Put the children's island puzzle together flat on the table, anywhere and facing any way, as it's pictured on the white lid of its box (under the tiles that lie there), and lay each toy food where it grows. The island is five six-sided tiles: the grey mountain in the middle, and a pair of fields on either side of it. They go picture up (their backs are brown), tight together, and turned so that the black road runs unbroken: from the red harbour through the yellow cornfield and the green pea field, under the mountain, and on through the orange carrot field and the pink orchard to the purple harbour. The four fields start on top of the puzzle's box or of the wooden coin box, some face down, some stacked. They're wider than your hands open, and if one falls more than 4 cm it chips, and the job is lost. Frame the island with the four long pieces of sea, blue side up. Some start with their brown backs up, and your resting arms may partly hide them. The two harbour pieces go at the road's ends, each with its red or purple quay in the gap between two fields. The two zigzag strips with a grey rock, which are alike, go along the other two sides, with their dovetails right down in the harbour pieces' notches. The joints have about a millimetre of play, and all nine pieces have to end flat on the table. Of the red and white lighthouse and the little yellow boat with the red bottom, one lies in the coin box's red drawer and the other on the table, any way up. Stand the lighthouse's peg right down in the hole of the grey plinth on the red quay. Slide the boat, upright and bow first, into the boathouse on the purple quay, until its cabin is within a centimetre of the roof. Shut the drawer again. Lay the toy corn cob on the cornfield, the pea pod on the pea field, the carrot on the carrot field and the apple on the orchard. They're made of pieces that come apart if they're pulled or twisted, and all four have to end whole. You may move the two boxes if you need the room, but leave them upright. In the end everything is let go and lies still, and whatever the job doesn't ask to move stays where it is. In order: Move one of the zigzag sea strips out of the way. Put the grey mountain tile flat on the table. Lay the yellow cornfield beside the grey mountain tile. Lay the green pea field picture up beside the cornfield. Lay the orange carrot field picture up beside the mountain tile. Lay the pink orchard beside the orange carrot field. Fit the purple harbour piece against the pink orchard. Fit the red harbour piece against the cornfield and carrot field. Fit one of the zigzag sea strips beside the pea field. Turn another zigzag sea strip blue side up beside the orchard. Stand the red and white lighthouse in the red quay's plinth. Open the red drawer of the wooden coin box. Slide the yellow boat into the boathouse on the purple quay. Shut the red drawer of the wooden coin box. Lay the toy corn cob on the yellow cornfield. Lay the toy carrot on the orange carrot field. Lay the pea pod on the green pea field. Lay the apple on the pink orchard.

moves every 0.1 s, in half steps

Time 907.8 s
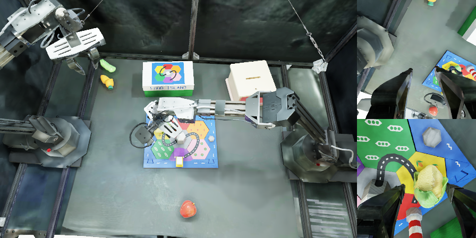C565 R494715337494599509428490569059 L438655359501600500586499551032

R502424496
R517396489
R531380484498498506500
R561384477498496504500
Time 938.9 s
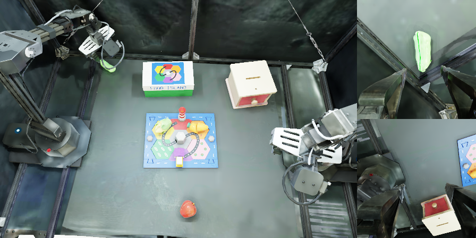C565 R580654292501600500405501530059 L430704413500600500437500422050

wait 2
L500524500
L500544498500496500500
L500546498
L500542498
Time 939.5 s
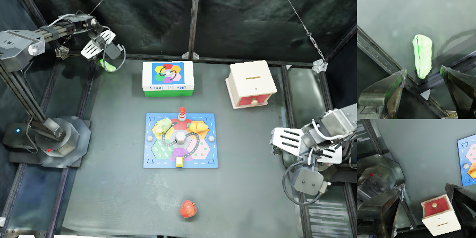C565 R580654292501600500405501530059 L429711413500600500438500422050

L500536498
L500532498500496500500
L500526498
L500522496
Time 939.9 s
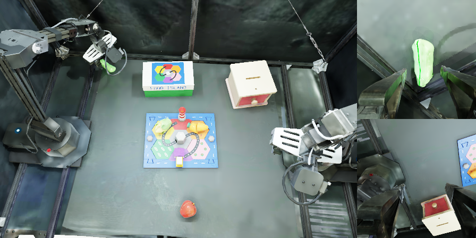C565 R580654292501600500405501530059 L429716413500600500439500421050

L500520498
L500516498
L500514498
L500516498
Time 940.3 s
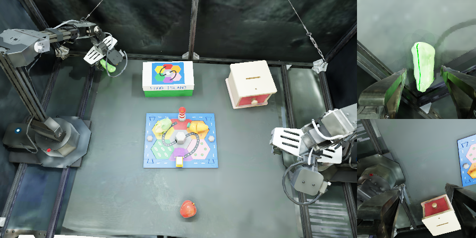C565 R580654292501600500405501530059 L429718413500600500439500421050

L500512498
L500506498
hold
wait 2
L500502498500498500495
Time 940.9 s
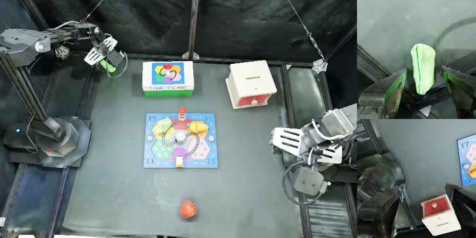C565 R580654292501600500405501530059 L429720413500600500439500421050

L500500498500498500495
L500500498500500500494
L500500500500500500494
L500500500500500500494
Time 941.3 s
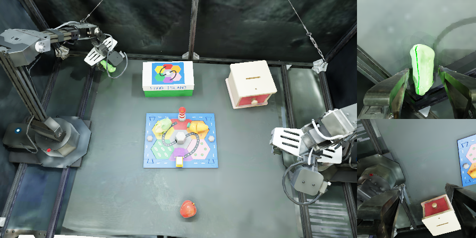C565 R580654292501600500405501530059 L429720413500600500440500420042

L500500500500500500494
L500500500500500500494
L500500500500500500494
L500500500500500500494
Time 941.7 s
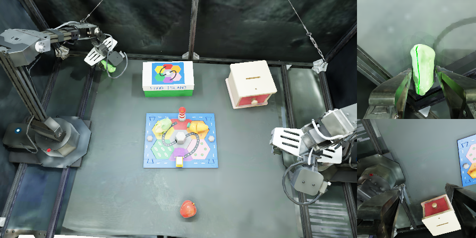C565 R580654292501600500405501530059 L429720413500600500440500420033

L500500500500500500494
L500500500500500500494
L500500500500500500494
L500500500500500500495
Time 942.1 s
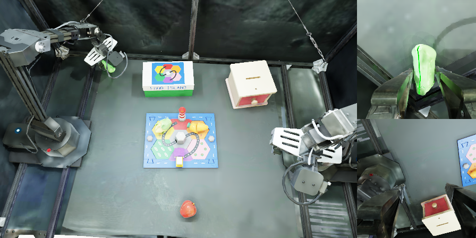C565 R580654292501600500405501530059 L429720413500600500440500420031

L500500500500500500495
L500500500500500500507
hold
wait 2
L502474500
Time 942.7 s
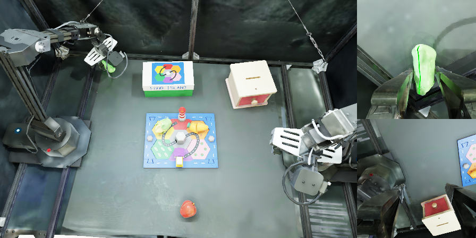C565 R580654292501600500405501530059 L429720412500600500440499420031

L502450500
L502412504502510500500
L505384512506518498500
L505370510506526498500
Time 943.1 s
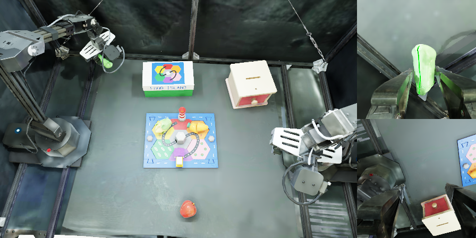C565 R580654292501600500405501530059 L429707411499600498434498425031

L506364506504528498500
L509364489504528498500
L515368471504528498500
L522398453506526498500
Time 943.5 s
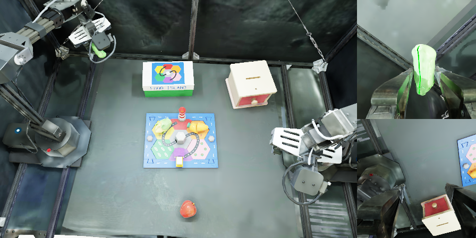C565 R580654292501600500405501530059 L429687408499600498423498436031

L529424440504526498500
L529444436504524498500
L526462427502522498500
L528474422500522500500
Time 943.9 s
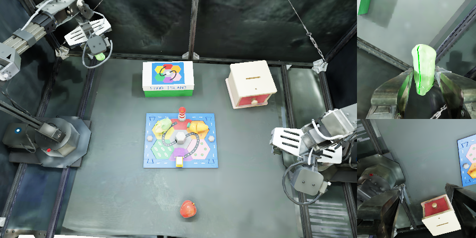C565 R580654292501600500405501530059 L433678397500600500416500446031

L528482420500522500500
L528488420500522500500
L526492419500522500500
L528496418500522500500
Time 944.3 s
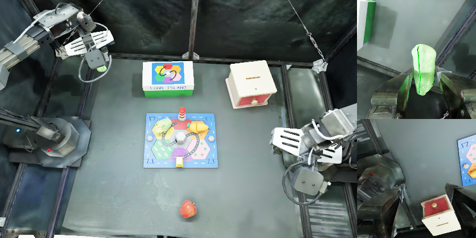C565 R580654292501600500405501530059 L438676383500600500409500458031

L530498420500522500500
L534498420500522500500
L534500422500520500500
L538500422500520500500
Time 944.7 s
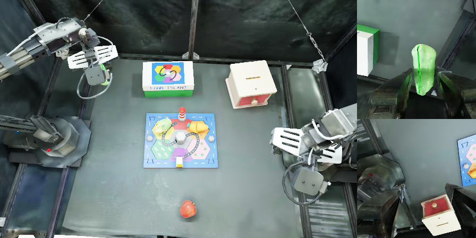C565 R580654292501600500405501530059 L443676369500600501405500469031

L542500424500520500500
L544500426498522500500
L546500429498522502500
L548500429498522500500
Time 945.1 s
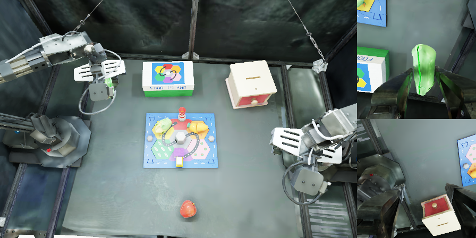C565 R580654292501600500405501530059 L451676356500600500402500481031

L550500431500522500500
L557500435500520500500
L563500439500520500500
L565498440500520500500
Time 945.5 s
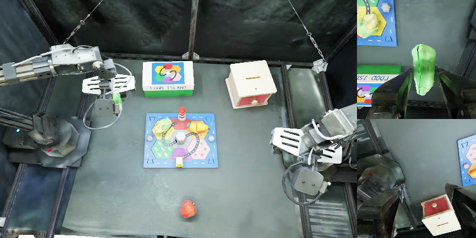C565 R580654292501600500405501530059 L459676344500600500400500493031

L569496444500522500500
L571496444500522500500
L571498446500520498500
L573500446500520498500
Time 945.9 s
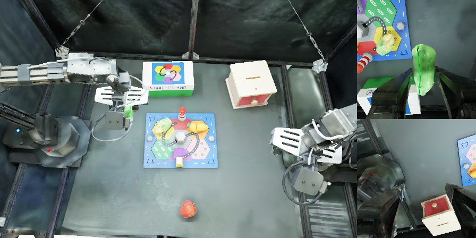C565 R580654292501600500405501530059 L470677335499600500400499505031

L575502446500522498500
L575504446500520498500
L573510446500520498500
L571518448500520498500
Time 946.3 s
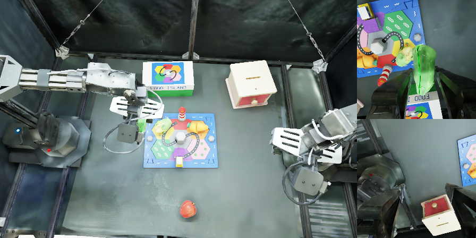C565 R580654292501600500405501530059 L482679326499600500401499517031

L569522450500520498500
L562538457500522498500
L552552459500524498500
L546556466500522496500
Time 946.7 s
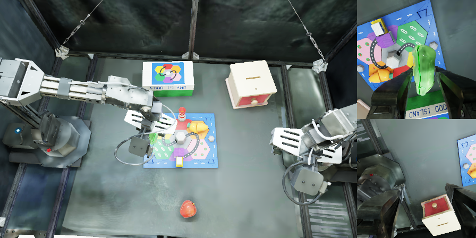C565 R580654292501600500405501530059 L491687320499600500404499529031

L533564474500522496500
L521574485500522498500
L509580489500520500500
L506580492500520500500
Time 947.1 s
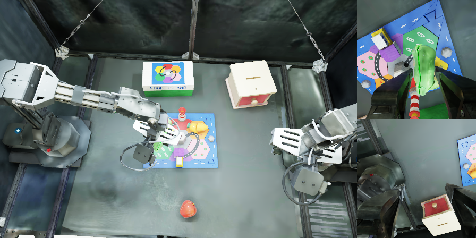C565 R580654292501600500405501530059 L494699318500600500408500540031

L504572492500520500500
L502562492500518500500
L500552494500514500500
L500532494500510500500
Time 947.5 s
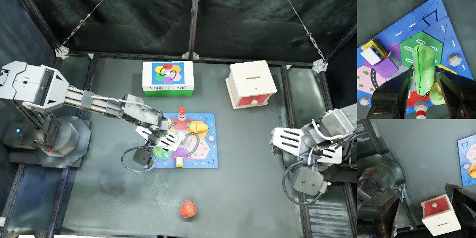C565 R580654292501600500405501530059 L495709317501600500412500548031

L500526494500506500500
L500524494
L500526494
L500522494
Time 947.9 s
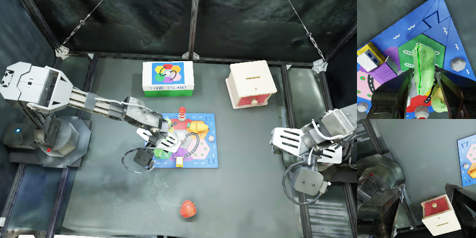C565 R580654292501600500405501530059 L495713317501600500412500548031

L500520494
L500518494
L500516494
L500512494
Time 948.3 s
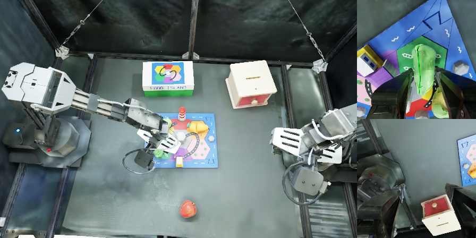C565 R580654292501600500405501530059 L495716317501600500412500548031

L500510494
L498508494
L500506494500504502514
L500504494500504502514
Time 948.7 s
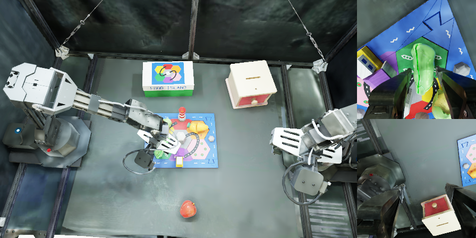C565 R580654292501600500405501530059 L495717317500600500413500549039

L500502494500504500509
L502500492
L502500494
L500500494
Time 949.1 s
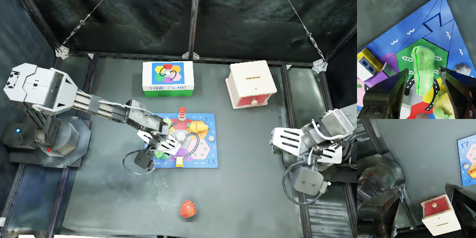C565 R580654292501600500405501530059 L495717317500600500413500549044

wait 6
L500494500
L500488500
L500484500
L502478500
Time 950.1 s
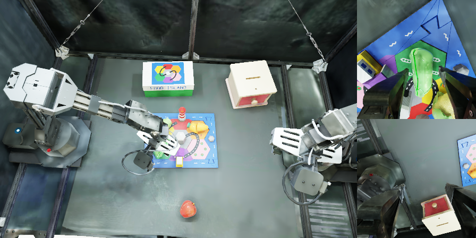C565 R580654292501600500405501530059 L494717317499600500413499550044

L508452498
L512430495
L522420471
L533422446
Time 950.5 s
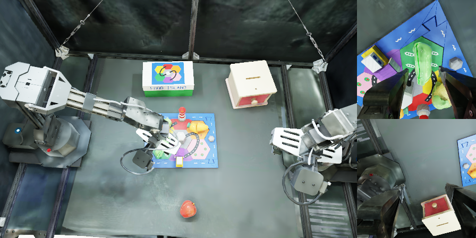C565 R580654292501600500405501530059 L495709314498600501413498550044

L538442428500500496506
L542462422500502496506
L538482428
L538490430
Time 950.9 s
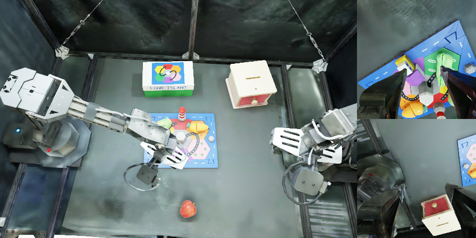C565 R580654292501600500405501530059 L500703301499600500414499551049

L538490428
L538490430
L540492428500500498506
L540492426500500498506
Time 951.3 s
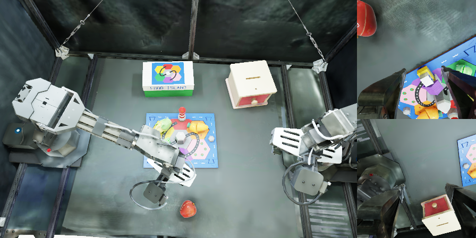C565 R580654292501600500405501530059 L506703288499600501414499552053

L538492428
L538488426
L540488428
L536488432498500496500
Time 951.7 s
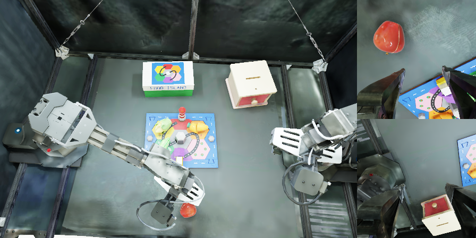C565 R580654292501600500405501530059 L512703276499600501415498552054

L528488454
L524488463498500496505
L524486465498498496505
L522486465
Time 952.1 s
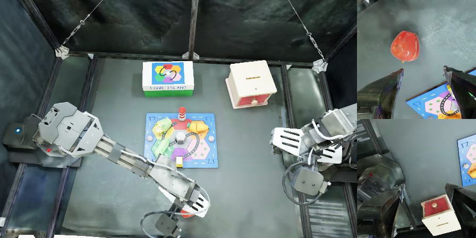C565 R580654292501600500405501530059 L515704269499600501415499553058

L518486467
L517486473
L515486479
L515486479
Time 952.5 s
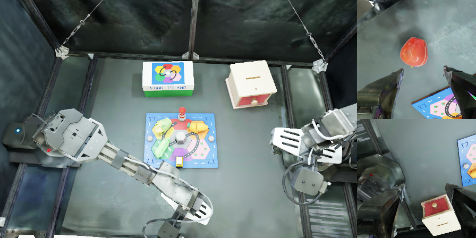C565 R580654292501600500405501530059 L516704265499600501415499553059

L515484481
L515484481
L513484481
L511484487
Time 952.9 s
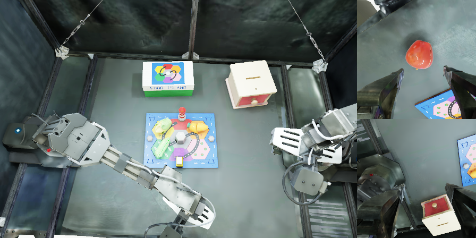C565 R580654292501600500405501530059 L518704262499600501415499553059

L508484492
L508484496
L508484496
L508484496
L506484498
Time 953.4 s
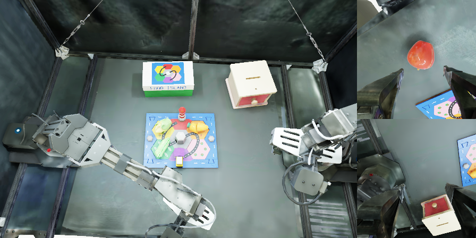C565 R580654292501600500405501530059 L518703262499600501415499553059

L506486498
L504488498
L502490500
L502492500
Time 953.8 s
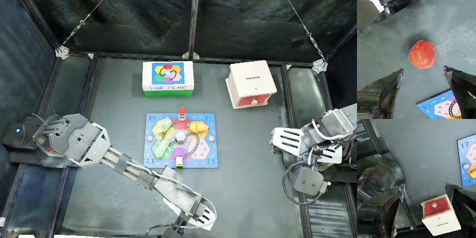C565 R580654292501600500405501530059 L518703262500600500415500552059

L502492500
L502494500
L500494500
L500494500
L500494500
L500494500
L500496502
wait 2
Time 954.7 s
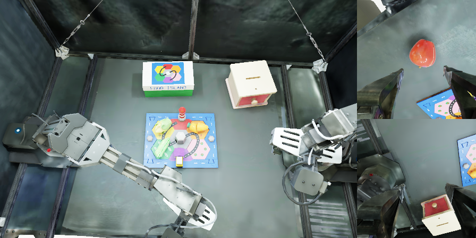C565 R580654292501600500405501530059 L519702261500600500415501552059

hold
hold
L500526502
L500546500
L498550500502502502500
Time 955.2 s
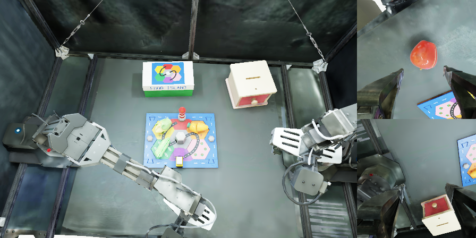C565 R580654292501600500405501530059 L519704261502600499415502552059

L496554502
L494558504
L494558504502502506500
L494554504502502506500
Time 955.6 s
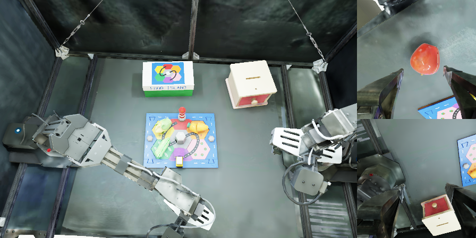C565 R580654292501600500405501530059 L519708261502600499415503552059

L494550504502502506500
L492548502504502506500
L492546504504500506500
L494544504504500506500
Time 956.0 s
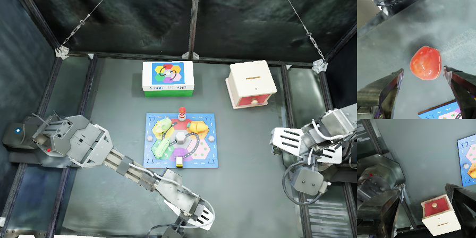C565 R580654292501600500405501530059 L519712261502600499415502553059

L492546504502500506500
L492540504502500506500
L492534504
L492530502504502506500
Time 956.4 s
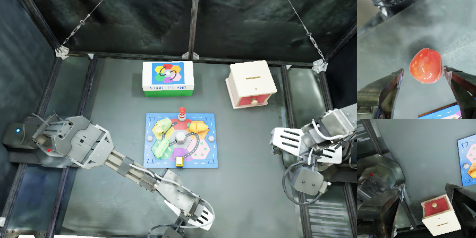C565 R580654292501600500405501530059 L519713261502600499415503552059

L492530502504502506500
L492530504
L494528504
L496520502
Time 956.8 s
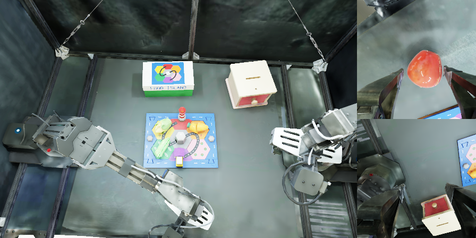C565 R580654292501600500405501530059 L519716261500600500415500553059

L496512502
L498506500
hold
L498502500500500500495
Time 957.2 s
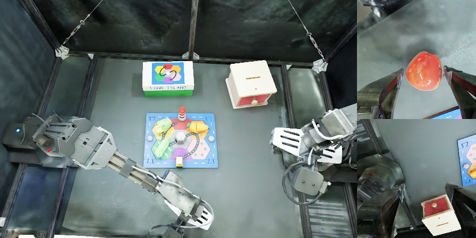C565 R580654292501600500405501530059 L519717262500600500415500553058

L500500498500500500495
L498500500500500500494
L500500498500500500494
L500500498500500500494
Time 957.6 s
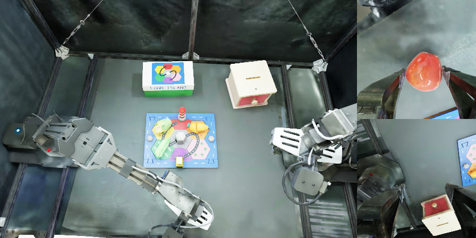C565 R580654292501600500405501530059 L519717262500600501415499553053

L500500498500500500495
L500500500498500500495
L500500500500500500507
hold
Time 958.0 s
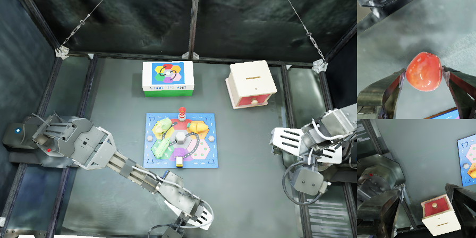C565 R580654292501600500405501530059 L519717262500600501415499553053

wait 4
R500500500500502500500
R500500500500504500500
hold
hold
